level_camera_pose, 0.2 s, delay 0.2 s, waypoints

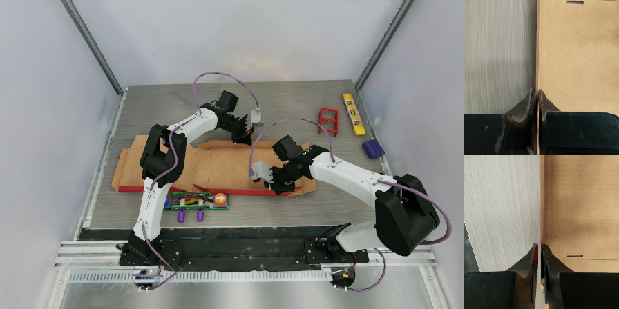R 147 799 314, -41 91 -2, 2 3 100, 2. L 61 801 523, 78 62 -4, -1 -5 -100, 3. Camera 853, -1 87 50, 100 2 0
R537700328459591498502503600002 L515700381578562496499495400003

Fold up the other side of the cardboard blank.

R537699328458591497502504600030 L515701380575566499500498400000
